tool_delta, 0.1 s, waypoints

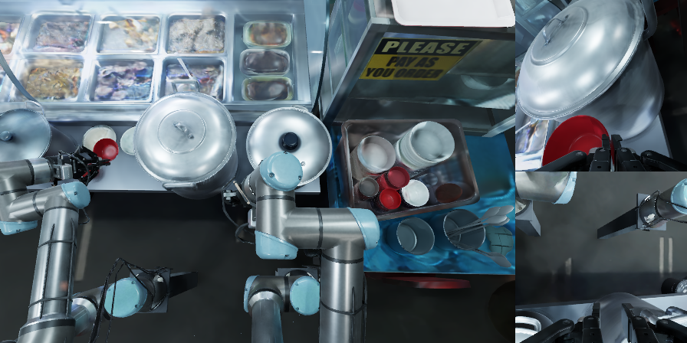R -46 788 157, -31 95 0, -95 -31 -1, 26. L -517 916 322, 56 72 40, -3 50 -87, 6. Camera 1242, 0 95 30, 100 0 0

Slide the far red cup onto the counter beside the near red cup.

R501500500500500500499 L395530560495498489495
